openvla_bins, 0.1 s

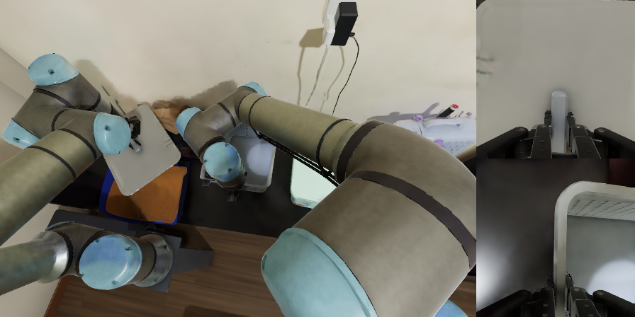R -1 90 723, 11 28 96, 14 -96 26, 13. L -351 -51 703, 9 41 91, -78 60 -19, 18. Camera 835, -8 -42 -91

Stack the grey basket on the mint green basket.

127 124 112 131 129 127 0 128 128 128 128 128 128 0
